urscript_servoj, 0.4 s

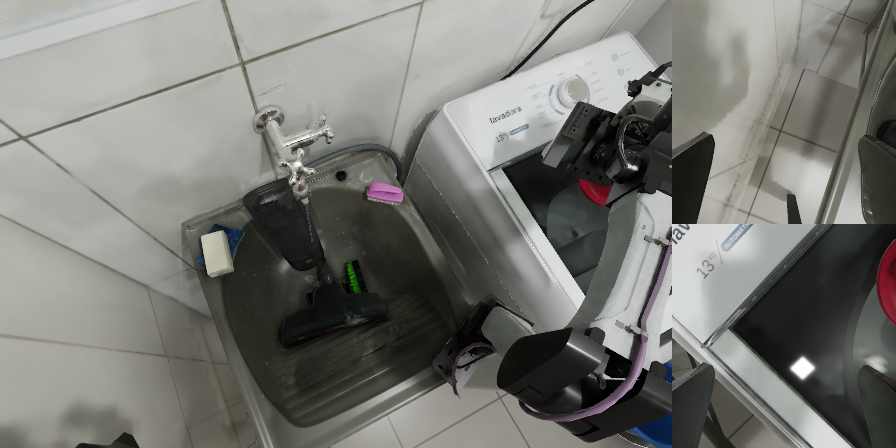R joints -78 64 65 -41 -14 -4, 100 -525 246, 39 -67 -63, -90 -42 -11, 87. L joints 15 57 75 -51 13 8, 272 272 317, 84 0 -54, 0 -100 0, 87. Camera 150 18 781, 27 -28 -92, -72 -70 0
servoj([-1.3679, 1.1189, 1.1373, -0.7204, -0.2495, -0.0721]) # right
rq_move(1) # right
servoj([0.2702, 0.9974, 1.3087, -0.8952, 0.2247, 0.1456]) # left
rq_move(0) # left

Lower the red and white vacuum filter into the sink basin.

servoj([-1.7114, 1.3283, 1.3060, -0.6664, -0.3192, 0.0160]) # right
rq_move(0) # right
